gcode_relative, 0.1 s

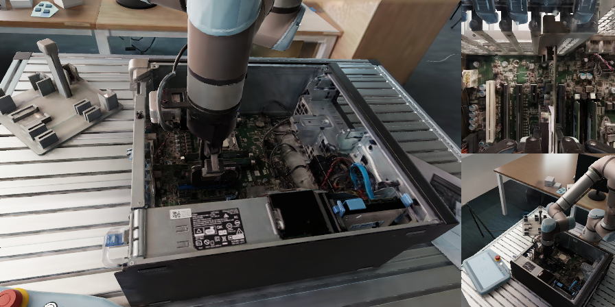R 457 -101 83, -1 0 -100, -100 2 1, 16. Camera 766 -171 493, -63 22 -75, 19 97 13

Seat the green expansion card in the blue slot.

G91 G1 X0.0 Y0.0 Z0.0 A0.0 B0.0 C0.0 S0.0
